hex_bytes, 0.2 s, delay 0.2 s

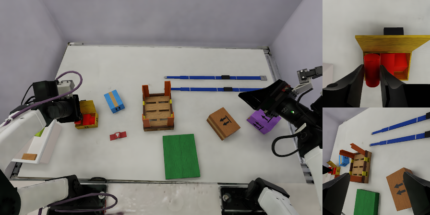R 295 490 286, -45 29 84, 74 65 17, 91. L -357 647 291, -6 86 51, 99 0 12, 24. Camera 706, -1 89 45, 100 1 0

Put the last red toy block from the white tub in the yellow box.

8008008008008008000147E28058168177DB7F9D25
